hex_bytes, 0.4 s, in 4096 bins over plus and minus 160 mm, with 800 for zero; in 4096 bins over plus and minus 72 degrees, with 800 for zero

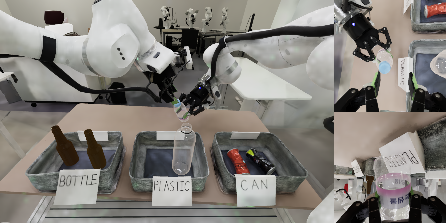R 78 416 577, -64 60 -48, 67 13 -73, 44. L 34 272 493, 48 83 29, 5 31 -95, 54. Camera 560, 2 57 82, 100 -3 0

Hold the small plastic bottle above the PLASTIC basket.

800800800800800800F2D7B876D89087F6CBBCB628
